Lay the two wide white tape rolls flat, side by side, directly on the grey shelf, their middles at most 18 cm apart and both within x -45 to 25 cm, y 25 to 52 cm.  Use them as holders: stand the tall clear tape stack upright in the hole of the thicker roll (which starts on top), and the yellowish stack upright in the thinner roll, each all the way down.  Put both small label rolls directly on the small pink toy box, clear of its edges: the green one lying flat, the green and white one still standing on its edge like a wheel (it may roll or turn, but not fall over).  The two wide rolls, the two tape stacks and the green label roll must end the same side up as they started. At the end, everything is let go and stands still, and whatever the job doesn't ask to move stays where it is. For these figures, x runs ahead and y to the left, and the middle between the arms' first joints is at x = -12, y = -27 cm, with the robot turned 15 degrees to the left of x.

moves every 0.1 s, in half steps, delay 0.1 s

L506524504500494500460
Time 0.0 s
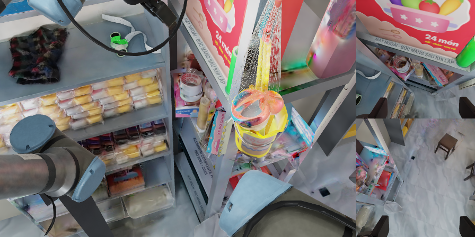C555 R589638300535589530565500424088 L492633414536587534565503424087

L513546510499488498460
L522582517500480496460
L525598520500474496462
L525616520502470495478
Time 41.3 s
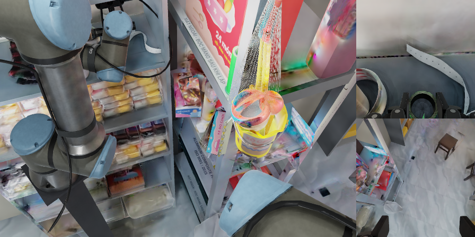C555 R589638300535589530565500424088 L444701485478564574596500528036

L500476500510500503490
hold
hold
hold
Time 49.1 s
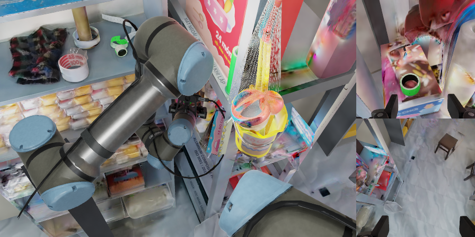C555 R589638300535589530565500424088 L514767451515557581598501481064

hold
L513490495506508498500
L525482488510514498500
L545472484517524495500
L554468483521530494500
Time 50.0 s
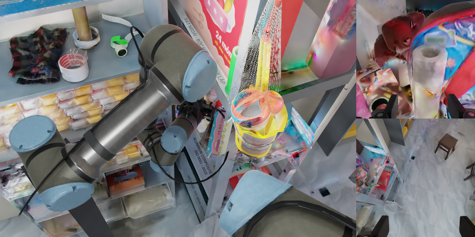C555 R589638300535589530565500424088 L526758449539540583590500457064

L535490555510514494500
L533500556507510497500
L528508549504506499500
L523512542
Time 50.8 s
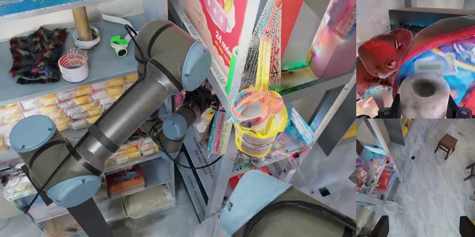C555 R589638300535589530565500424088 L535758462549533581585500448054

L500502500500500500460
L500502500500500500460
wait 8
L495494487498498501490
L492486473498496501490
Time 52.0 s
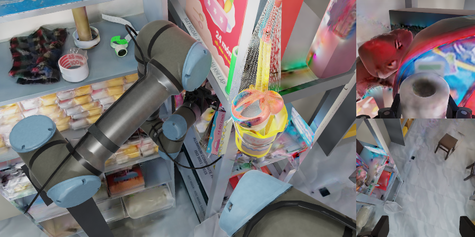C555 R589638300535589530565500424088 L535758462549533581585500448054

L488480459498492501490
L490476459498490501490
L484476459499488503490
L478476461499488503490
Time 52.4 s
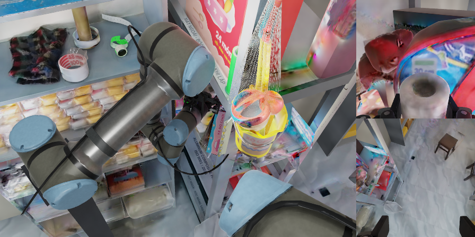C555 R589638300535589530565500424088 L533755456545534583588500452054

L467472466501488502490
L458468469501486502490
L442458478503484501490
L431452484503482501490
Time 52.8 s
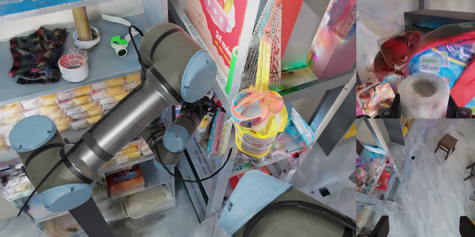C555 R589638300535589530565500424087 L527751450537535586592502460054

L424440487502482499490
L424434487502482499490
L423418485501478497490
L421410484500474496490
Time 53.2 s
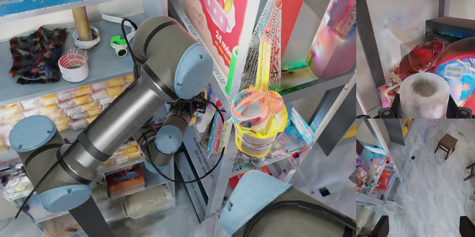C555 R589638300535589530565500424087 L513741447527535590596502471054

L424396481498472494490
L424392483498472494490
L429384483498470494490
L429386483498470494490
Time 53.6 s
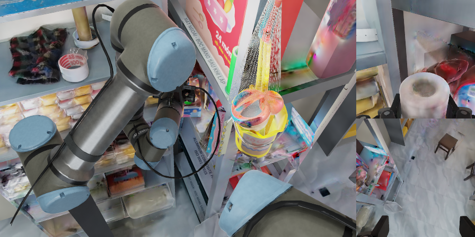C555 R589638300535589530565500424087 L499723444511535593599500488054

L431384482496472495490
L430388485497472497490
L434392485497474497490
L435398487497474497490
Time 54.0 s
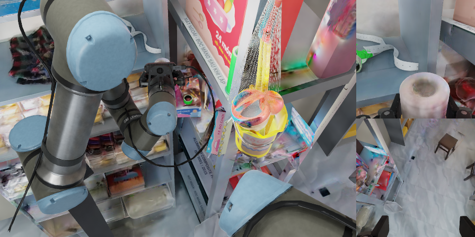C555 R589638300535589530565500424087 L487703441495537593600498506054

L435404487497478497490
L434404490499478496490
L430406491499478498490
L427404494499478496490
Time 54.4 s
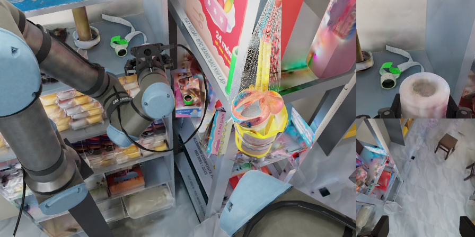C555 R589638300535589530565500424087 L475685439482539590598497521054

L432416497499480498490
L441430497501484497490
L465462499502490499490
L485482500
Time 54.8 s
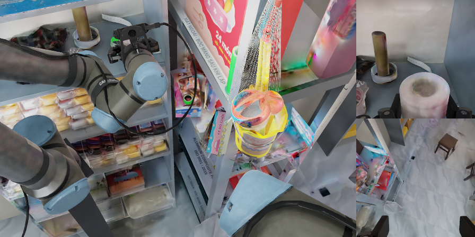C555 R589638300535589530565500424087 L463672438472540587595496532054

hold
hold
hold
hold
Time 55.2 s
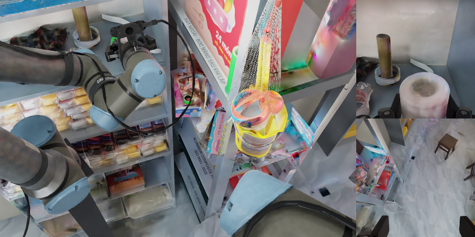C555 R589638300535589530565500424087 L462671438471540587594496533054

L494488502497496499490
L489476504495492498490
L475460508492486497490
L467452509492482497490
L438446507498480501490
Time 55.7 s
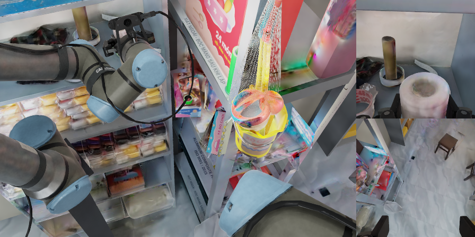C555 R589638300535589530565500424087 L460666438467543584592496538054

L420446504504482505490
L397456500510486509490
L393466497510490509490
L400478496512492508490
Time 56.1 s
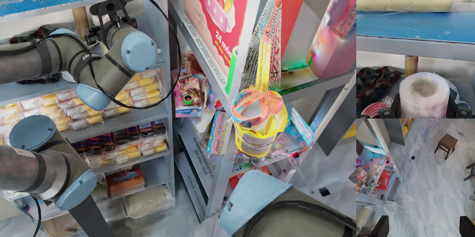C555 R589638300535589530565500424087 L445657439457540581588498548054

L409484497510494509490
L425490500509496507490
L434492500507498508490
L443494503507498506490
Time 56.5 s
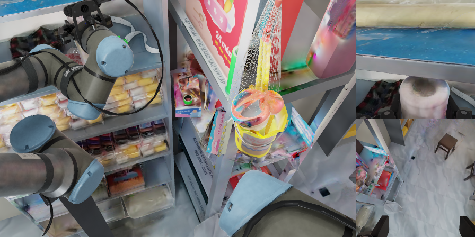C555 R589638300535589530565500424087 L429654439452532582586499551054

L445496502505498507490
L449496507506498504490
L452496510504500505490
L463500515
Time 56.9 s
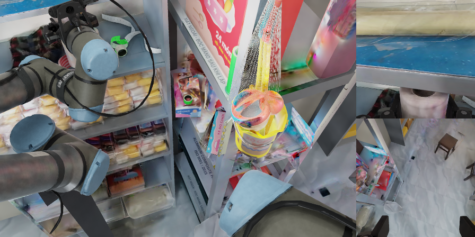C555 R589638300535589530565500424087 L420653440451527583586500551054

L474504515
L484516515
L488524513499498498490
L493542509497498497490
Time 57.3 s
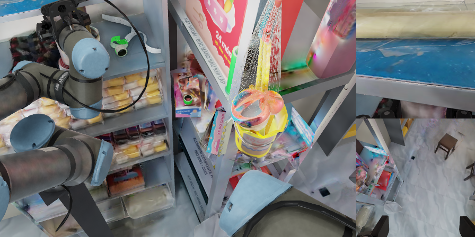C555 R589638300535589530565500424087 L415654443450526583586500551054

L495554509494500496490
L495562509492500497490
L493562509494500496490
L494554507495500498490
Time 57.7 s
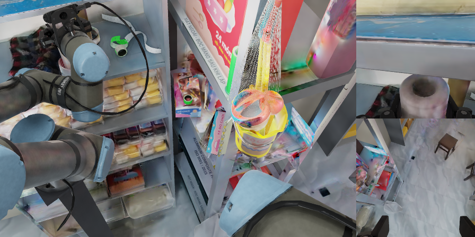C555 R589638300535589530565500424087 L414663444451530582586500552054

L495546504
L499524503
L498512501
hold
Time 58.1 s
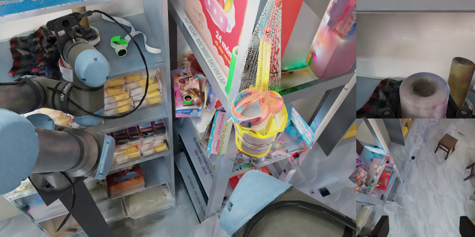C555 R589638300535589530565500424087 L414670445451532581586500552054

hold
L500502500499500498516
L500502500499500498516
L500500500499500498516
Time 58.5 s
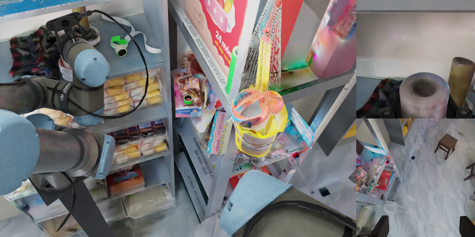C555 R589638300535589530565500424087 L413670445451532581586500552056

L500500500500500500510
hold
hold
hold
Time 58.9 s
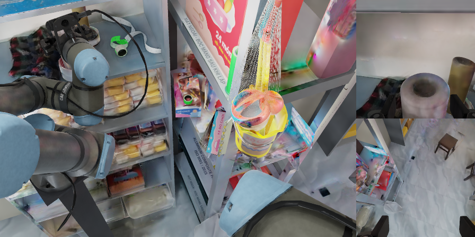C555 R589638300535589530565500424087 L413670445451532581586500552070

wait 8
L514500482
L528502463
L544504455497502499500
L547506462
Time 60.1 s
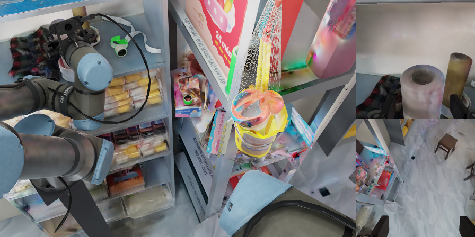C555 R589638300535589530565500424087 L417671441451533581586500552070

L559512481497504497500
L565520496494504496500
L580534518491506493483
L592544531489508494483
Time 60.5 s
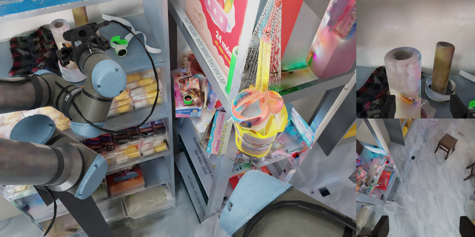C555 R589638300535589530565500424087 L427674438454536581587500549069

L601558544486510492484
L604562551486512492500
L586560550486510492500
L571556545489508494500
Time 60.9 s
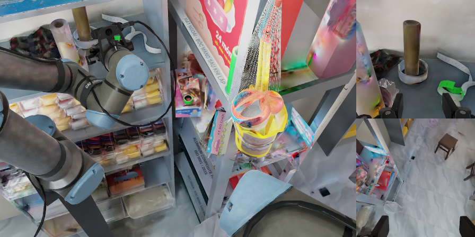C555 R589638300535589530565500424087 L445684446461545580590500544052

L536532525494504496500
L515512511
hold
hold
